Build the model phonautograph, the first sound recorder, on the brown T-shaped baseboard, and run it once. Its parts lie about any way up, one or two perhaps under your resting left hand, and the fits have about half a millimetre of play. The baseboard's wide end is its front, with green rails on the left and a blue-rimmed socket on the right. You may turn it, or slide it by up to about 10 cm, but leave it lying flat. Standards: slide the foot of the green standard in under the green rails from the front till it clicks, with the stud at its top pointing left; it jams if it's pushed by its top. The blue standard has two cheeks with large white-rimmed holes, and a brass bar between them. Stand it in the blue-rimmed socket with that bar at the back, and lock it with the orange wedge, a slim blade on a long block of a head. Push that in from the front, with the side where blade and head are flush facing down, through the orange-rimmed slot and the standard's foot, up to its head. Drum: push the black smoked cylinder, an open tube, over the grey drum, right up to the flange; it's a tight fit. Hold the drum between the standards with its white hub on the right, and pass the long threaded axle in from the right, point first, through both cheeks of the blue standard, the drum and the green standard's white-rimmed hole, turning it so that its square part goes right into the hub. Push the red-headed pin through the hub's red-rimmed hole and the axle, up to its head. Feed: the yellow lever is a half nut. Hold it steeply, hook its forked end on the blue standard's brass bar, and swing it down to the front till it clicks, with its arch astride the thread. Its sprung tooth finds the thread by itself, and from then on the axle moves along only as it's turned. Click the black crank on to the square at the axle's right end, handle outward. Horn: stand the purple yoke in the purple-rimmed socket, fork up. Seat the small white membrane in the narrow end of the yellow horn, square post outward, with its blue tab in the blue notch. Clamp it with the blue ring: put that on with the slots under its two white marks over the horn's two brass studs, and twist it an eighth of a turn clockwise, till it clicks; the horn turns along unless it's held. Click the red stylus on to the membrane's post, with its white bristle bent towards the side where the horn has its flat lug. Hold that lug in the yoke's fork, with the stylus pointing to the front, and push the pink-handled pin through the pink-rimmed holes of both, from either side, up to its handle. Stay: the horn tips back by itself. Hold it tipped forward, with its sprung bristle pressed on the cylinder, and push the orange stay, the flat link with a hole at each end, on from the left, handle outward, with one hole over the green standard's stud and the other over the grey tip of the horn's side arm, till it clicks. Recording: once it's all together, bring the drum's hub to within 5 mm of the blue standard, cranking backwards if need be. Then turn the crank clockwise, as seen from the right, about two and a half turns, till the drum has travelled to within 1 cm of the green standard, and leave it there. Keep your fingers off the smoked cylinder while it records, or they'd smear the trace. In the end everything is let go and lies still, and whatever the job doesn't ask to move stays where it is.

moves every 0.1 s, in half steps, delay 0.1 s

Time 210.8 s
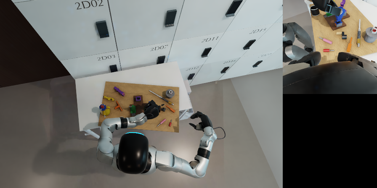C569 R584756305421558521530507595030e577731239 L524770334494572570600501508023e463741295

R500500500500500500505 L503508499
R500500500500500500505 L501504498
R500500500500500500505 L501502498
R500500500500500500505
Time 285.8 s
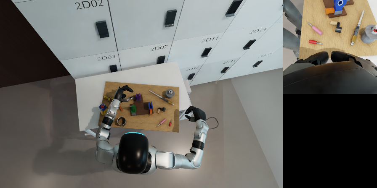C569 R579767318434574515512491599007e575738250 L493763351598515511489493599028e451750283

R456540536506468474535 L470420503511506483505
R464530527503474479527 L471434499509504487505
R463526526504474482536 L462438495508502488505
R460524527504472482531 L452440490508502488505
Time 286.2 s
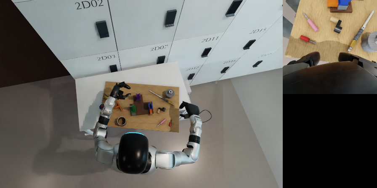C569 R573773324443582508494487599037e573740257 L489751351599507509492488599028e448748283

R462520524503474484524 L452450488505502489505
R462520519503474484517 L446458483503500490505
R459518520505472485512 L436462476502498492505
R458514522504472487509 L434464475501498494505
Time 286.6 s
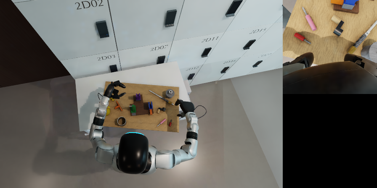C569 R567776328451587502478486597057e572740261 L481744349600502508493486599028e442747281

R455516520503470484508 L434468470500498496505
R451516518504466482507 L430474466499496497505
R459514516504472487506 L441482471498496499505
R458512513504468487506 L442484467498496499505
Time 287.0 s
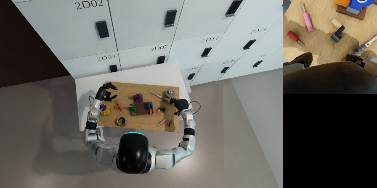C569 R561778331460592496461487591060e570740266 L470740343600502509492486599028e436745275

R453514515503464484505 L434488461496494503505
R461510512504472487505 L448492470497494501505
R461512507503472486505 L450488466496494503505
R458512508503466484505 L443494457494494504505
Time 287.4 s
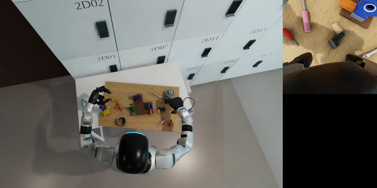C569 R555781333469595492445489583060e568740271 L461739337599504511490488599028e431744269

R463506508502472487505 L451498463494494504505
R470510503501474489505 L454492462497494505505
R470508503501474489505 L449498453495494506505
R466506506502470487505 L441502442491492509505
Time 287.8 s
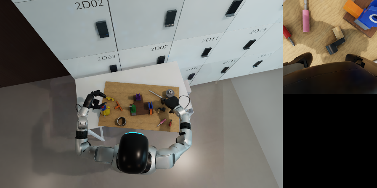C569 R551783334478597488433494574060e566739274 L454739330599508512488492599028e428742262

R467506504500470487505 L444500441493492510505
R470506503500470487505 L446498438493492514505
R470506501500470487505 L446502433492492516505e489470432
R477504502500480491505 L462496455497496512505
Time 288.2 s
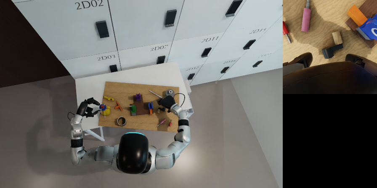C569 R547784334489598485421500562060e564738278 L445742319598516515485499599028e426740251

R483502503502488496505 L465496454498496513505
R487496505502494501505 L460504445495494515505
R488494505502496501505 L451514432492490521505
R488492507502496501505 L462506455497492516505
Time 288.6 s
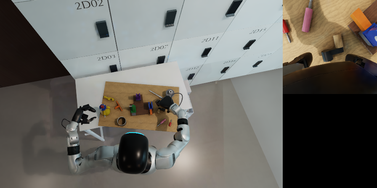C569 R546785333493598484418503557060e563737279 L440744309596523516483503598028e426736242

R488492507502496501505 L464512456498494521505
R491494505502498501505 L461524448496492527505
R495498502502500501505 L457534439494490530505
R496498503502500501505 L468518460498494523505
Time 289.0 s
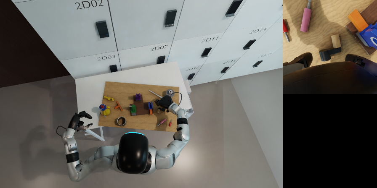C569 R545784334493599485417503556060e563737279 L435748301592534519479503598028e428735234

R497500501499500502505 L478524476500500522505
R498500499499500502505 L482534482500502522505
R498500499499500502505 L482544482498502521505
R497498501502500501505 L482542482497500519505
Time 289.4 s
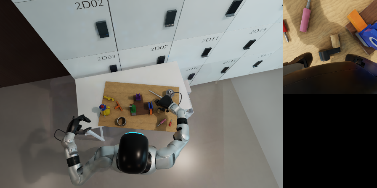C569 R544784334493599485417502556060e563737280 L433752297587545519480499598028e431736230

R500498500500500500505 L485528486497500514505
R500500500500500500505 L489522490497500510505
R504500500500500500505 L490520493496500509505
R504500500500500500505 L492522494496500507505
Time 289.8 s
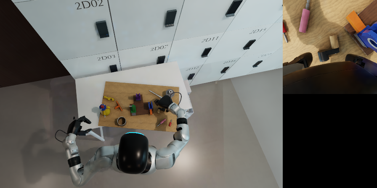C569 R544784334492599485417502556060e563737280 L432757297584551517482497598028e432737229

R502498501500500500505 L492522494496502507505
R502498501501500498505 L492522494498502508505
R502498501501500498505 L492522494496502507505
R501500503501500498505 L490516493496500507505
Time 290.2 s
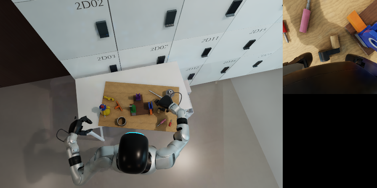C569 R544784334492599485417502556060e563737280 L433760297583554514485496599028e432737230

R502502501500500500505 L489510490496498505505
R501502498500500500505 L489504490496496503505
R498502499500500500505 L488502492496496503505
R498500499500500500505 L488502492496496503505
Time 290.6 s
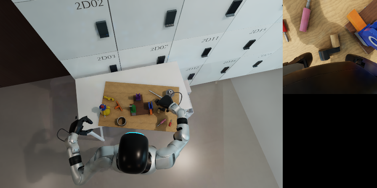C569 R544784334492599485417502556060e563737280 L433761297582555513487496599028e432738230

R500502500498500499505 L488504492496496503505
R500502500500500500505 L490502493499496502505
R501502498500500500505 L493500496499496502505
R498500499500500500505 L496500498500498500505
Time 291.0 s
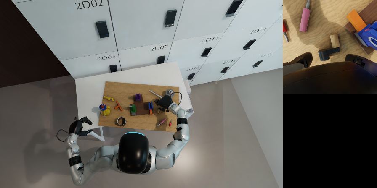C569 R544784334492599485417502556060e563737280 L432762296582556514485497599028e432737230

R498500499500500500505 L498500499500500500505
R502500501500500500505 L500500500500500500505
R500500500500500500505 L500500500500500500505
R500500500500500500505 L500500500500500500505
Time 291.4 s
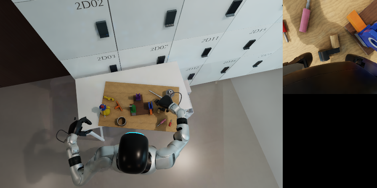C569 R544784334492599485417502556060e563737280 L432762296581556514485497599028e432737230

R500498500500500500505 L500500500500500500505
R500498500500500500505 L500500500500500500505
R500500500500500500505 L500500500500500500505
R499512497500502500505 L500500500500500500505
R499520497500502500505 L500500500500500500505
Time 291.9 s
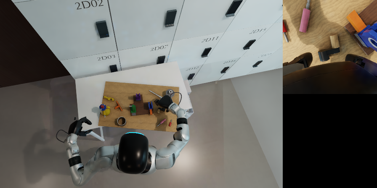C569 R544784334492599485417502556060e563737280 L432762296581556514485497599028e432737230

R497526496500502500505 L500500500500500500505
R499520497500500500505 L500500500500500500505
R497518496500500500505 L500500500500500500505
R498518495498500499505 L500500500500500500505
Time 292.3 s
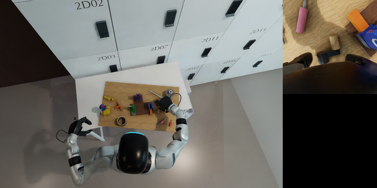C569 R544787334492599486418501557060e562738280 L432762296581556514485497599028e432737230

R495518496498500499505 L500500500500500500505
R498520495498500499505 L500500500500500500505
R498522495500500500505 L500500500500500500505
R497516496500500500505 L500500500500500500505
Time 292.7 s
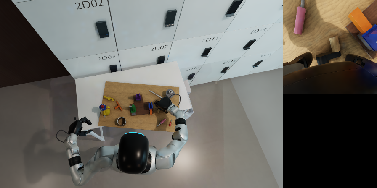C569 R544790333491599486418501557060e561739280 L432762296581556514485497599028e432737230

R499510497498500499505 L500500500500500500505
R499506497498498499505 L500500500500500500505
R499504497498498499505 L500500500500500500505
R499504497499498497505 L500500500500500500505
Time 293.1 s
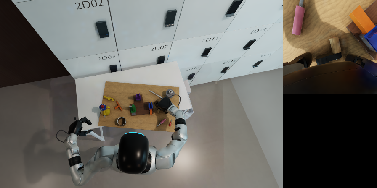C569 R544791333491599486418501558060e561739280 L432762296581556514485497599028e432737230

R497504496499498497505 L500500500500500500505
R496502498499498497505 L500500500500500500505
R499504497498500499505 L500500500500500500505
R499504497498500499505 L500500500500500500505
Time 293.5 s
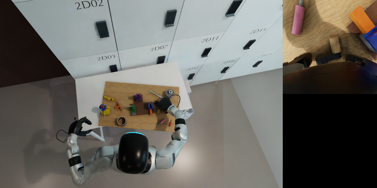C569 R544791333492599486418502557060e561739280 L432762296581556514485497599028e432737230

R499504497500500500505 L500500500500500500505
R499504497500500500460 L500500500500500500505
R499504497500500500460 L500500500500500500505
R500502496497500501460 L500500500500500500505
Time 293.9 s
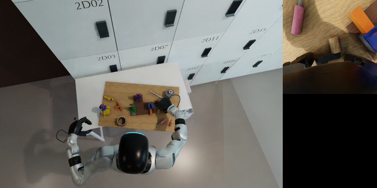C569 R543791333492599486418501557050e561739280 L432762296581556514485497599028e432737230

R501502498497500501460 L500500500500500500505
R502502496498500499460 L500500500500500500505
R501502498498500499460 L500500500500500500505
L500500500500500500505
